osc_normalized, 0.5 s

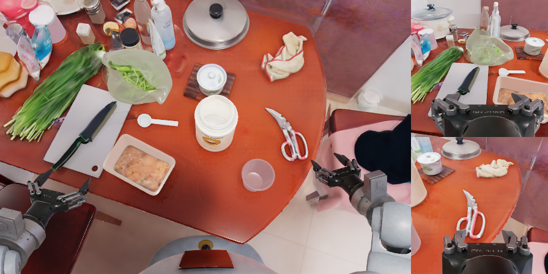R 353 -352 107, 71 19 -67, 26 -97 1, 71. L 302 345 193, 80 -19 -58, -24 -97 -1, 102. Camera 96 0 1020, 34 -1 -94, -2 -100 0

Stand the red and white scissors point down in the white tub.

[0.095, 0.113, -0.120, -0.004, 0.036, -0.049, -0.35, 0.000, 0.000, 0.000, 0.000, 0.000, 0.000, -1.00]
